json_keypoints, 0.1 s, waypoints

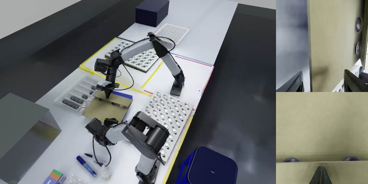R 369 8 106, 0 59 -81, 100 -2 -2, 0. L 266 153 72, 22 -78 -58, 1 -60 80, 49. Camera -51 599 888, 24 -64 -73, -93 -35 0
{"right": {"points": [370.0, -62.0, 203.7, 359.5, 8.5, 106.7, 379.4, 8.0, 106.2]}, "left": {"points": [239.9, 246.6, 142.1, 267.0, 132.1, 100.0, 266.0, 173.4, 44.4]}}

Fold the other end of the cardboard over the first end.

{"right": {"points": [361.2, -73.8, 172.9, 345.2, -12.0, 70.8, 365.1, -13.0, 69.0]}, "left": {"points": [247.4, 235.1, 133.2, 276.2, 120.7, 91.9, 275.2, 162.4, 35.3]}}
